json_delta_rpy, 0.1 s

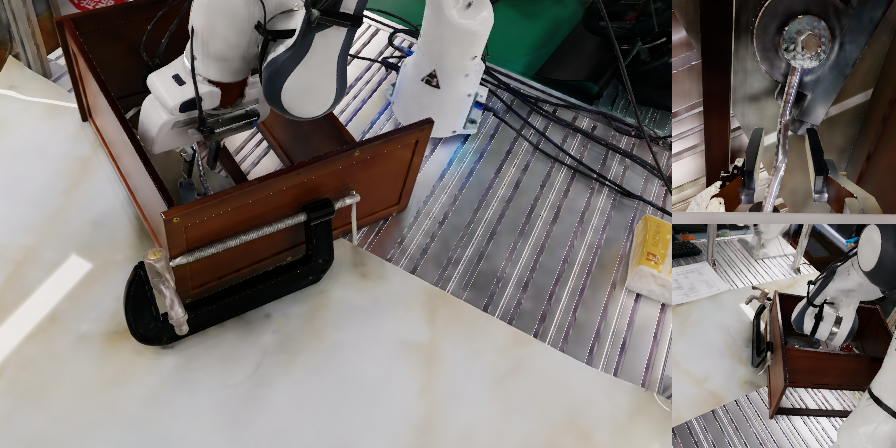R 382 -233 50, 12 -13 -98, 93 -34 16, 32. Camera 886 203 776, -57 -22 -79, -49 86 11

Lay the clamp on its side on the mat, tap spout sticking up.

{"arm": {"position": {"x": 0.4, "y": -0.1, "z": 0.3}}}
